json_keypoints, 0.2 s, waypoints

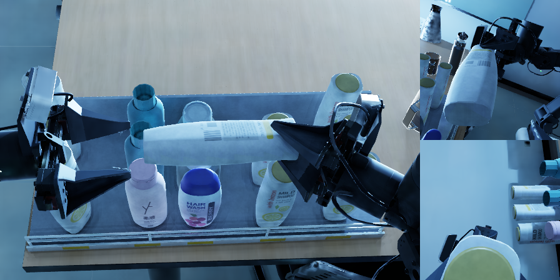R 340 -111 326, 56 83 -5, -5 -2 -100, 39. L 318 81 339, 10 -99 -1, -94 -10 32, 84. Camera 5 1 872, 52 -4 -85, -1 -100 4
{"right": {"points": [272.6, -209.7, 332.1, 341.3, -109.8, 355.7, 338.6, -111.3, 297.2]}, "left": {"points": [305.6, 200.6, 339.4, 269.1, 76.0, 355.0, 367.1, 86.6, 322.1]}}

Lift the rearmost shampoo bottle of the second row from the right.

{"right": {"points": [271.5, -209.2, 340.0, 337.4, -108.9, 349.4, 337.4, -109.0, 329.4]}, "left": {"points": [305.8, 201.1, 340.4, 269.0, 76.4, 355.9, 368.2, 87.2, 323.5]}}
